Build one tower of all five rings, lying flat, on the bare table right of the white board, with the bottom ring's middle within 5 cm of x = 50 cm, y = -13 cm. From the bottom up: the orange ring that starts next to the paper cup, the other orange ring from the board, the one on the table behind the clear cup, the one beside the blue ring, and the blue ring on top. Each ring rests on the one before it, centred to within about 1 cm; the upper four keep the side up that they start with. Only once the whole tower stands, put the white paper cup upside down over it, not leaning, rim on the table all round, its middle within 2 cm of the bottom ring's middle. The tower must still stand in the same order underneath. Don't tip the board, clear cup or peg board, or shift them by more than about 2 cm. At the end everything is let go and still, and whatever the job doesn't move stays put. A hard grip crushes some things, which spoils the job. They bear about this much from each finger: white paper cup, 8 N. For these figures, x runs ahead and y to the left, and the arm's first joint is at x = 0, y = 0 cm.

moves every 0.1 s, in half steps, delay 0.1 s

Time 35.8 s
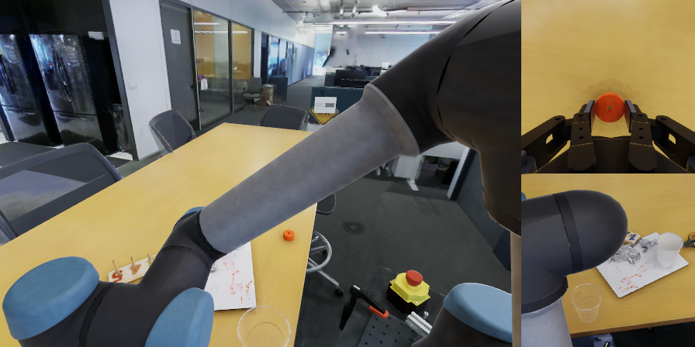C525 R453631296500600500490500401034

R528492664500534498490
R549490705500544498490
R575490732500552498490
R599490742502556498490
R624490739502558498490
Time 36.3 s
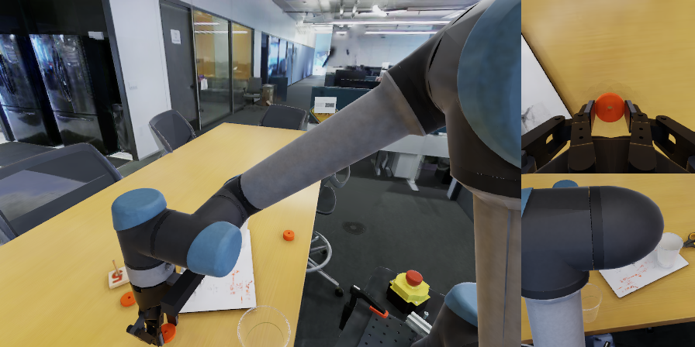C525 R465629342501600501457501410034

R645490724501558496490
R660492701501558496490
R663496671501554496490
R658498637500550498490
R637498605500542498490
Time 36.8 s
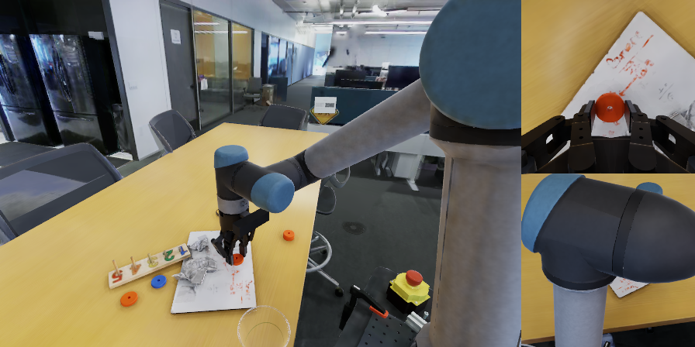C525 R499627386504600501422504437034

R608500573500532498490
R570502541500520500490
R532504516498508500490
R510502502
R502502498
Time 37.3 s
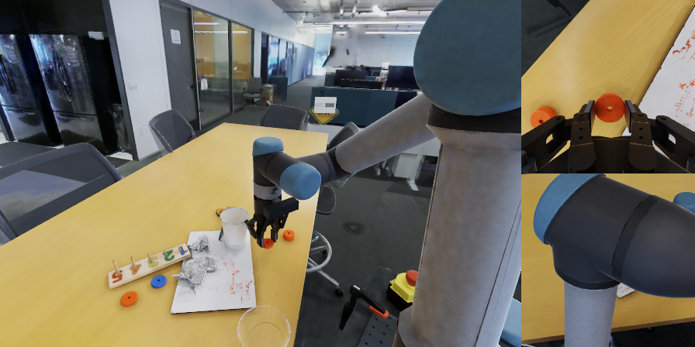C525 R513626396504600500414504449034

R502504498
R502504498
R502504498
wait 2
R521506528500508502490
R570512592499524504490
R621518647501538508490
R619516636501536506490
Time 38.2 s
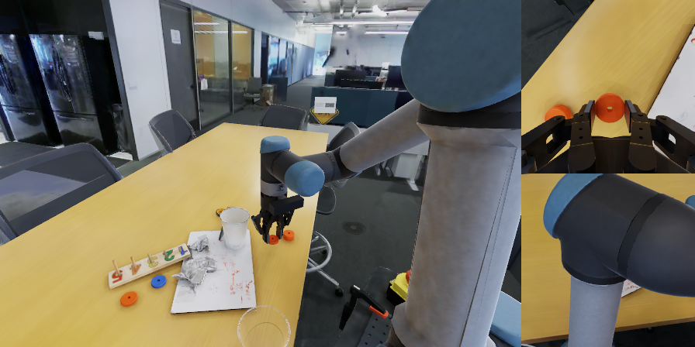C525 R524628409502600500408502460034

R568508574501520504490
R516502521
hold
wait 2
R498506502
R498512500
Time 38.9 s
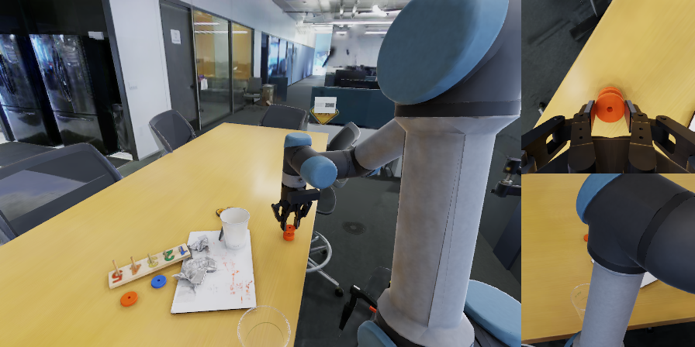C525 R533630418500600500405500468034

R500516500
R500514498
R498512498
R498508498500500500514
R498504498500500500514
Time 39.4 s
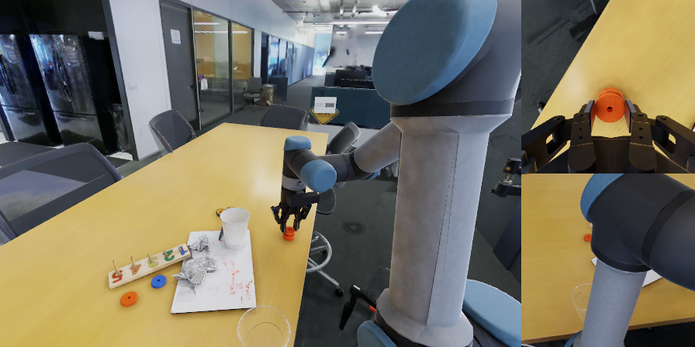C525 R533632418500600500405500469034

R500502498498500500514
R500502498498500500506
R500490498
R500478500
R500468500
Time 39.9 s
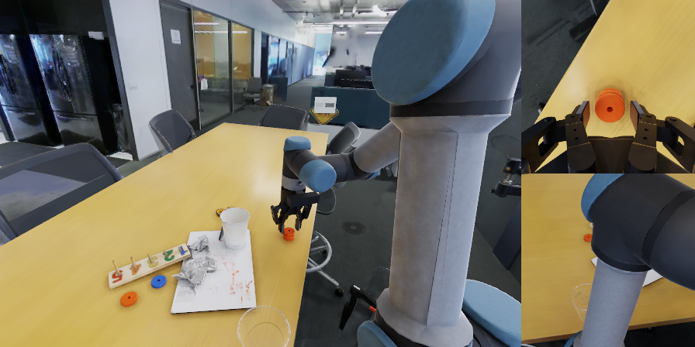C525 R533631418500600500405500469048

R498466500
R498474502
R500486502
R499494504
R500494502
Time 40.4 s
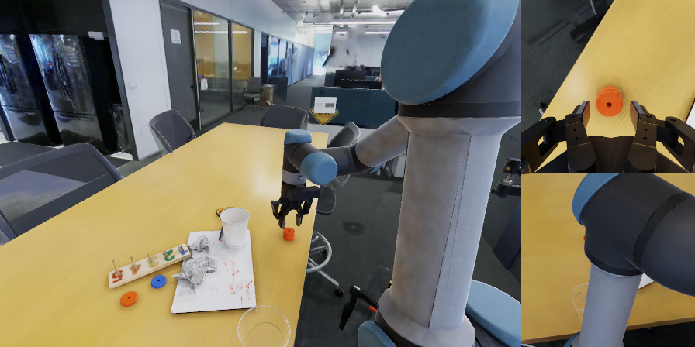C525 R533627418500600499405500469048

R500494502
R500496502
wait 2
R456460498506488503500
R362370478515462509500
R283284439522438514500
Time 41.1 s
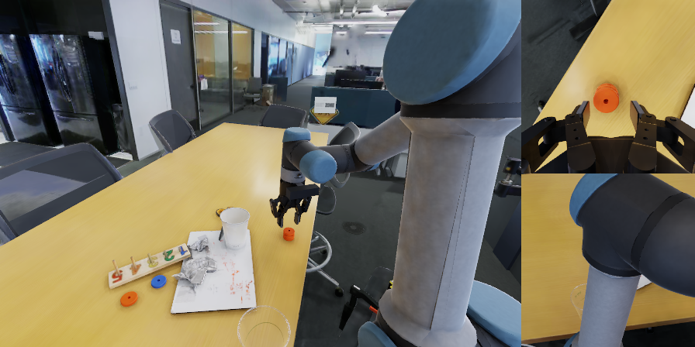C525 R524619417499600503408500461048

R340336444516454511500
R395384444511468508500
R462456477506488503500
R471466482504490501500
hold
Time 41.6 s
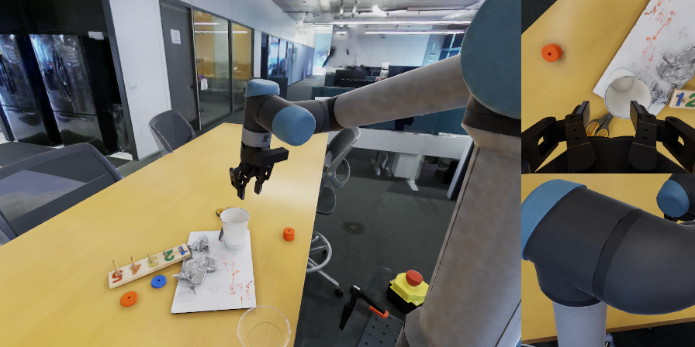C525 R500593407491599511421499439048

hold
hold
hold
R479508494498496500500
R420528479496486497500
R343556448495472495500
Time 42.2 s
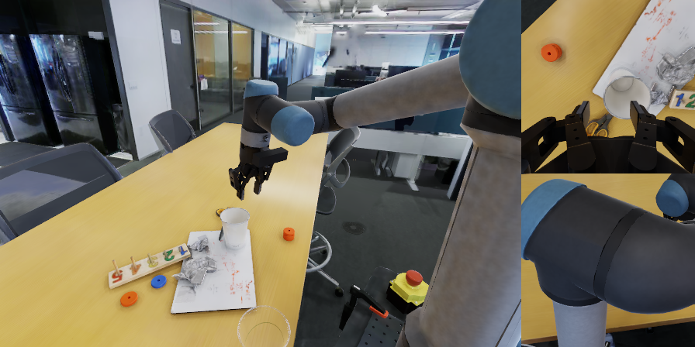C525 R495594406491599509423499437048

R275590407491458492500
R241618360492450490500
R328586397493466493500
R339596370496468491500
R347608347496468491500
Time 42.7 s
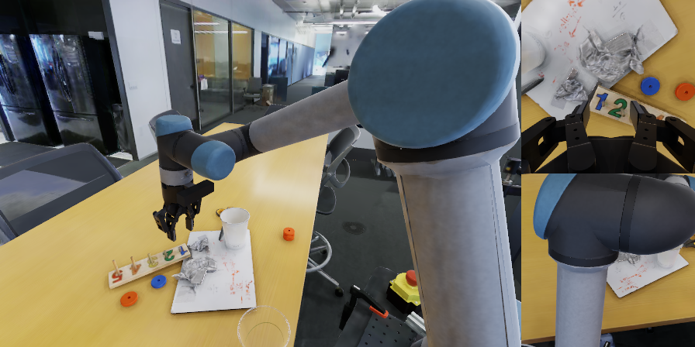C525 R452613384495600502444499417048

R367594363497472493500
R409576385499478494500
R444552420499484496500
R454546432499488496500
R491514484
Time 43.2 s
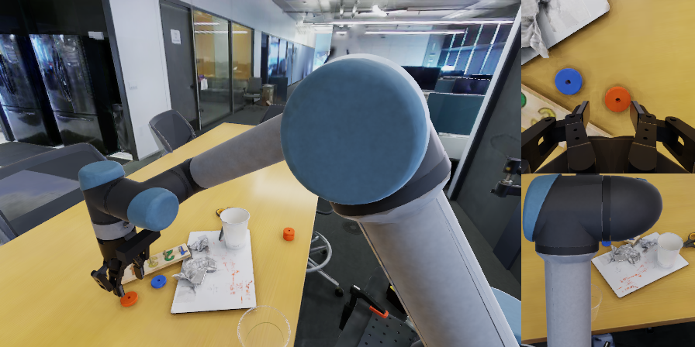C525 R428632357500600500461500408048

hold
hold
hold
R500510498
R501518496
R501522494
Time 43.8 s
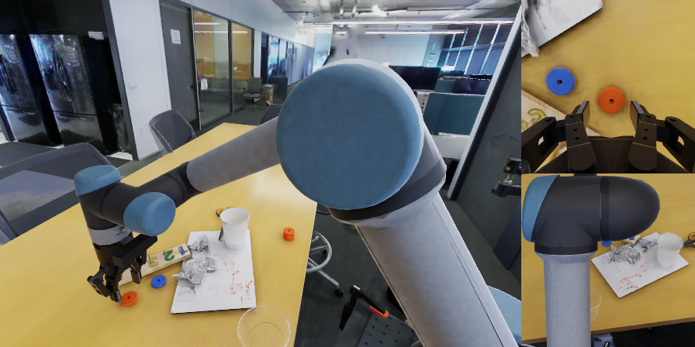C525 R428633357500600500460500408048

R501522496
R503522496
R502522498
R503518496
R502514498
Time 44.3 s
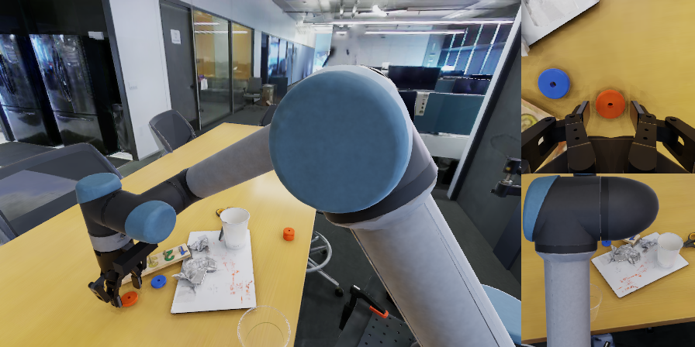C525 R428637357500600500460500408048

R505508497
R504506499
R504506499
R502504498500500500488
R502502498500500500488
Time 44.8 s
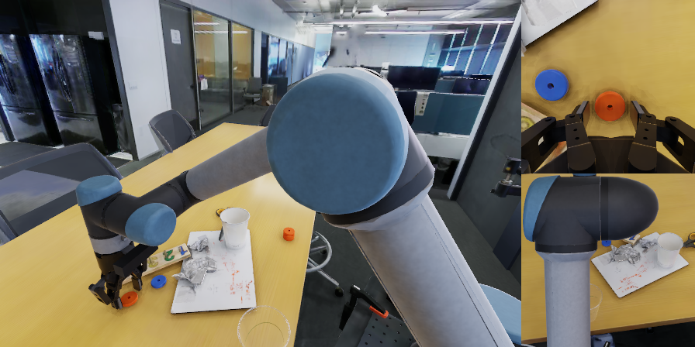C525 R428637356500600500460500408048

R502502498500500500488
hold
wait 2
R502488500500500500492
R502476500500500500492
R500466500500500500492
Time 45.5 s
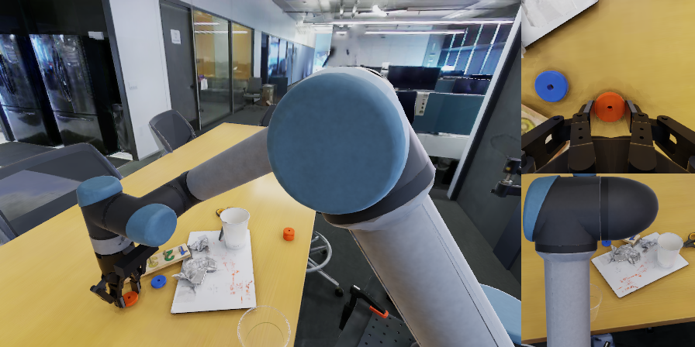C525 R428636356500600500460500408034

R498464502500500500494
R496474501500500500494
R496484501500500502494
R496490501
R498492502
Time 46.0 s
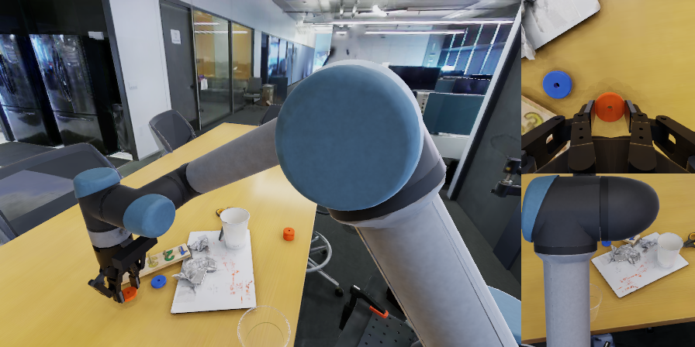C525 R428633356501600499460500408034

R497492504
R497492504
R497494504
hold
hold
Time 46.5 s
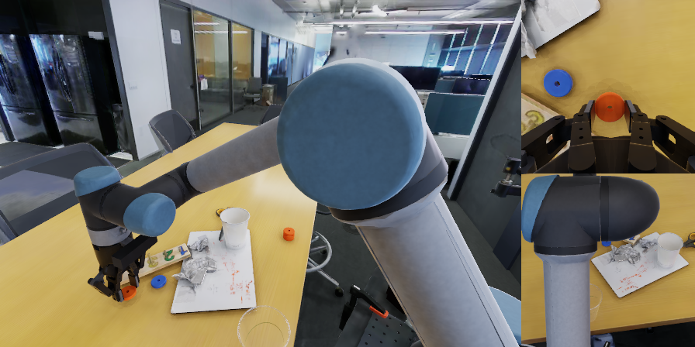C525 R428632356500600500460500408034

hold
R514484523502506500490
R558446584502522502490
R624400655503544505490
R694364705505564507490
R643408637503546505490
R670408627503550507490
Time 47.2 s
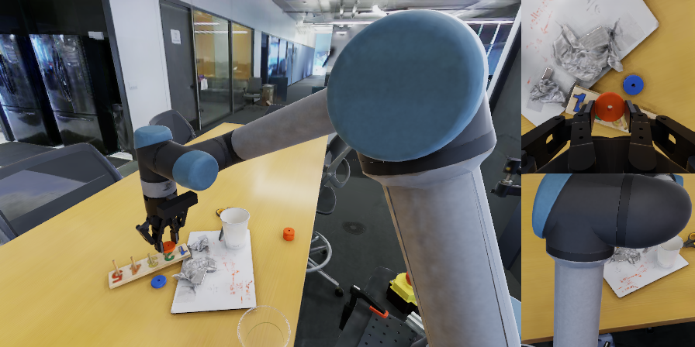C525 R455611387496600503433500426034

R702408617503558507490
R679418600503550505490
R659438564504544503490
R644454545504540503490
R646454544504540503490
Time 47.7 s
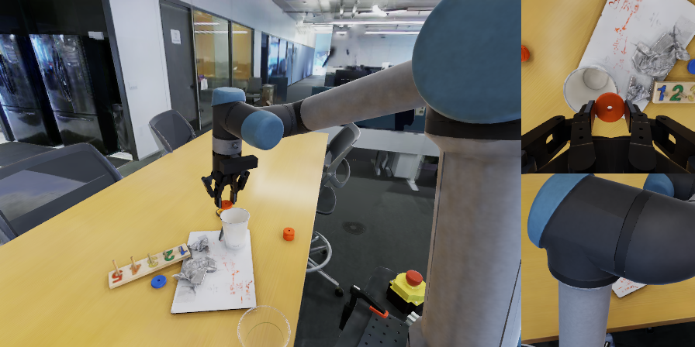C525 R493594406494600508411498455034

R566484516502518502490
R516500501
R503506496
R501504496
R500504498
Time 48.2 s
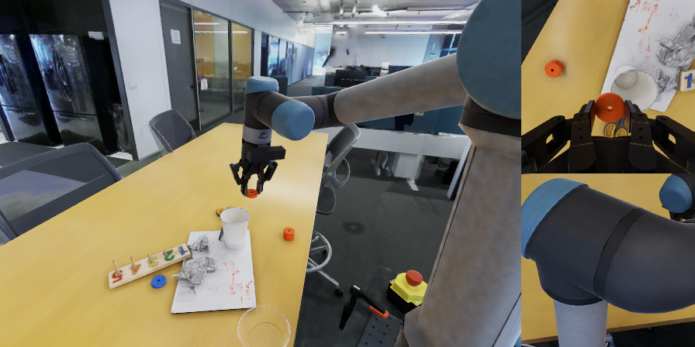C525 R501592408494599509408498462034

R500504498
R500504498
R500504498
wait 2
R536548523496504497490
R621648561489514492490
R702730574482524488490
R654668547487518492490
R609608516491512496490
R540538503
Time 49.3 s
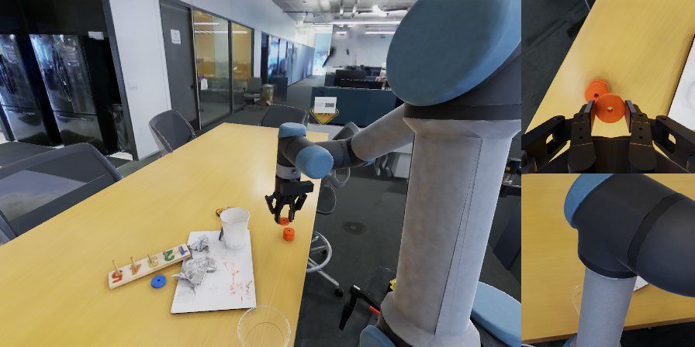C525 R529623418500600501404500473034

R532530502
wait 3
R500506502
R500512500
R500516498
R500514498
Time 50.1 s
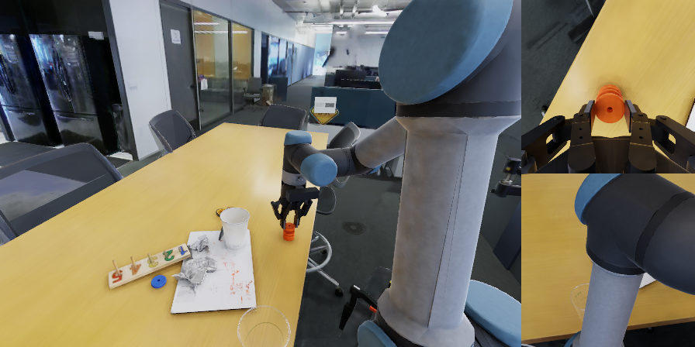C525 R533629418500600500403500474034

R500510498
R500506500500500500514
R500504498500500500514
R500504500500500500514
R500502498500500500506
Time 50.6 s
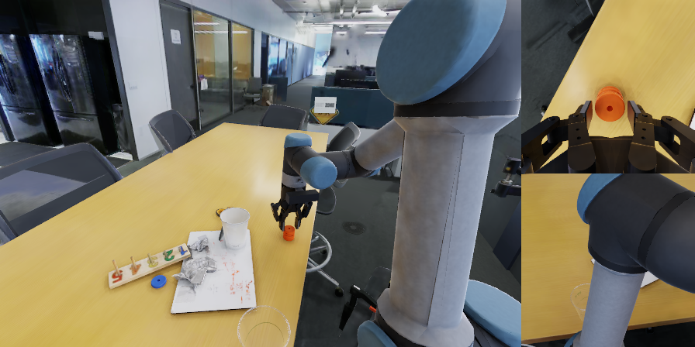C525 R533630418500600500403500474048

R500490500
R500478500
R500468502
R500464502
R500474502
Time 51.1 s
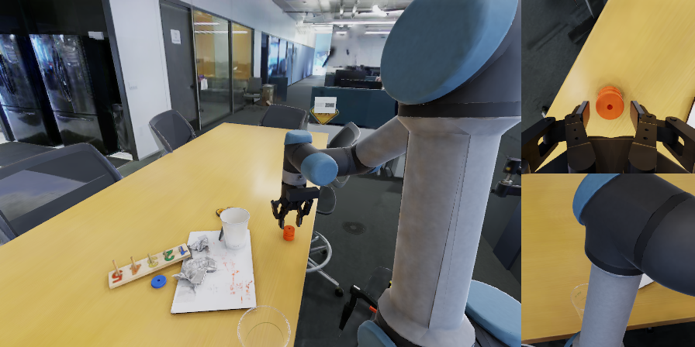C525 R533626418500600499403500474048

R500486502
R499494504
R499496504
R500496502
R500496502
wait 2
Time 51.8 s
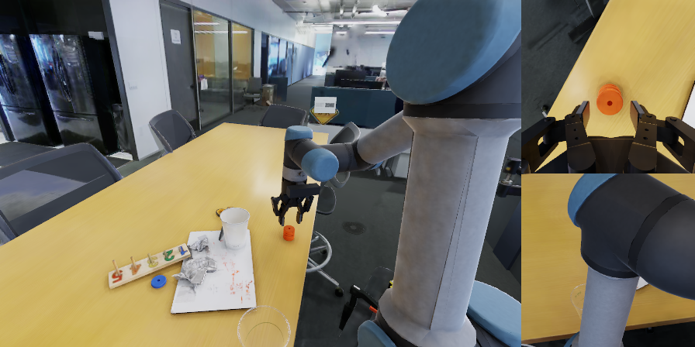C525 R533624418500600500403500474048

hold
R479480494502496500500
R424432474506482501500
R361372437509466504500
R327332401513456506500
R343334383513458506500
R394380403509470506500
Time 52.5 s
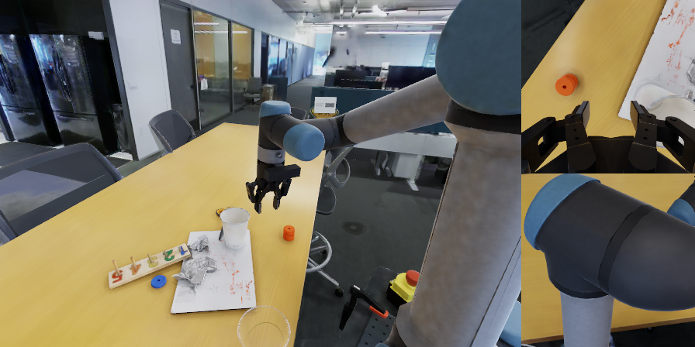C525 R506598403496600507412500452048

R450442450504486503500
R488484486
hold
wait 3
R482508499500496500500
R438530493498490498500
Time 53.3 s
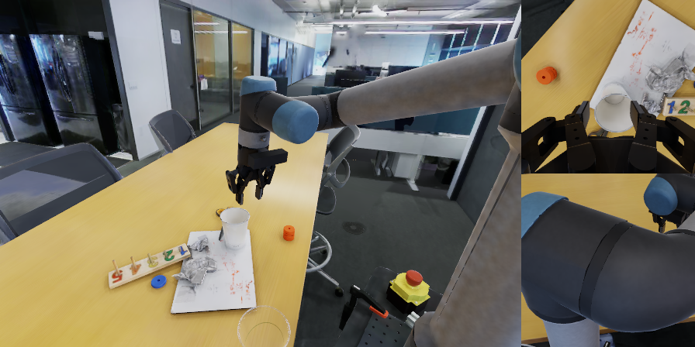C525 R499591396494600508416500446048

R376562479494480497500
R323598457493470495500
R294628429493464495500
R290650402493464493500
R310654383493468493500
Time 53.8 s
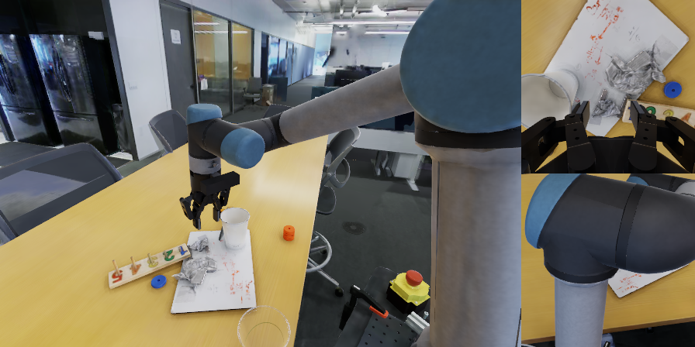C525 R462613385497600502430500429048

R352636387495474493500
R407594420497482495500
R458546462498492498500
R490514490
R498504498
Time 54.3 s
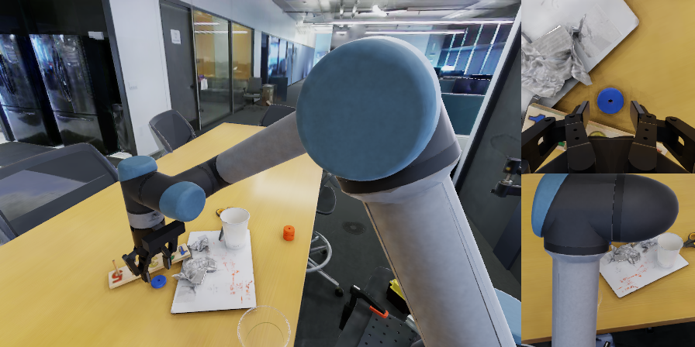C525 R442631370500600500439500421048

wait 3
R500512498
R500520500
R500522500
R500522498
R502522498
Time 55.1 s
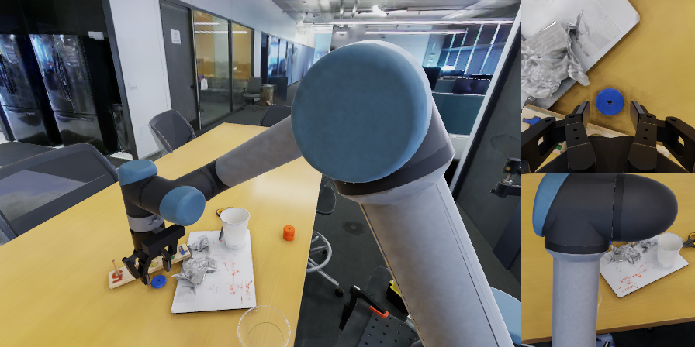C525 R441634370500600500439500421048

R502522498
R502518498
R504512499
R504510499
R504506499
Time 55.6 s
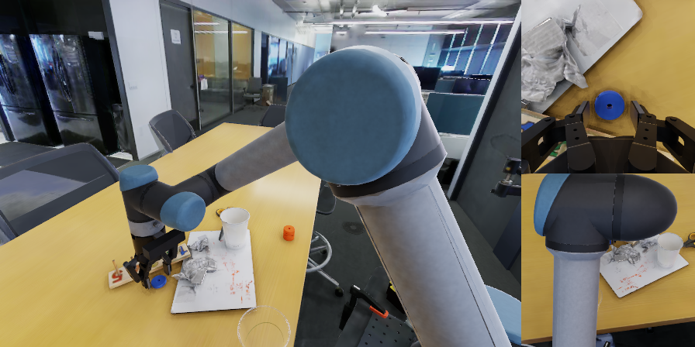C525 R441637370500600500439500421048

R502506498
R502504498500500500488
R502504498500500500488
R502502500500500500488
hold
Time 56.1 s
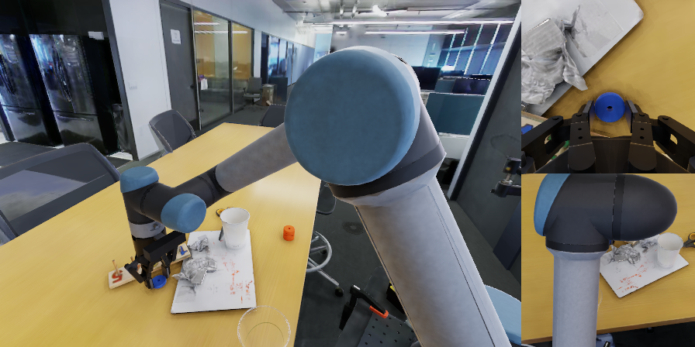C525 R441638369500600500439500421036

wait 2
R500488500500500500492
R500476500500500500492
R500466500500500500492
R498464502500500500494
R498472502502500500494
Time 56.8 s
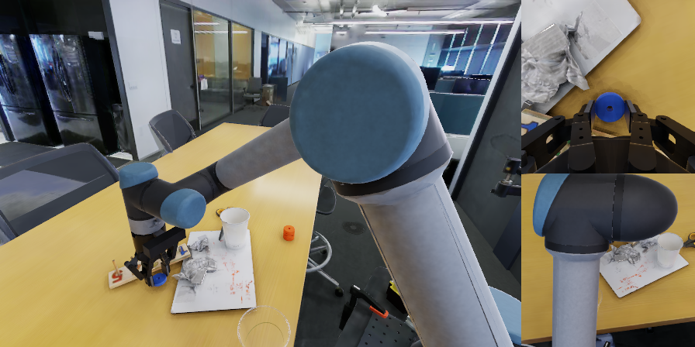C525 R442634369501600499439500421034

R495484503502500500494
R498490502
R496492501
R498494502
R498494502
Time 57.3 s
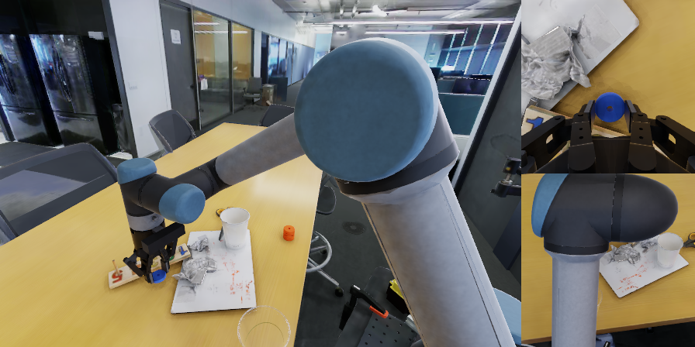C525 R442632369501600500439500421034

R498496500
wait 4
R507472518502502502490
R532402559505512507490
R572316607510524510490
R616258629514534513490
R586336585511524508490
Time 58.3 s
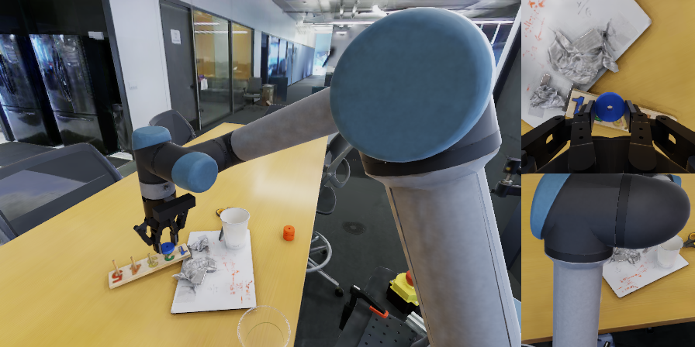C525 R452605384496600506430501429034

R597342571511524508490
R600356555511522506490
R606350554511524508490
R552432524506512503490
R515486507
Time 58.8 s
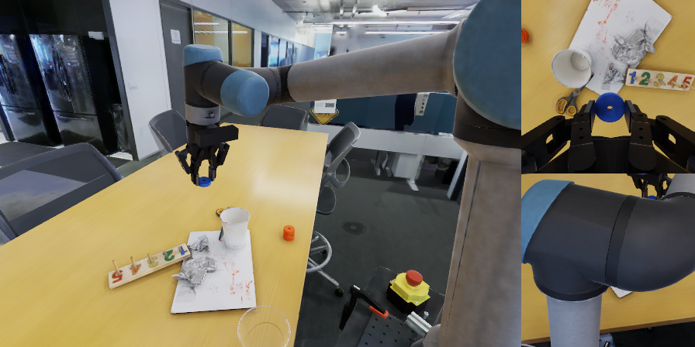C525 R472574396492599514419502441034

R502504502
R502504500
R502504500
R502504500
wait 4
R522528522498504500490
R586590571493518497490
R673666618487538494490
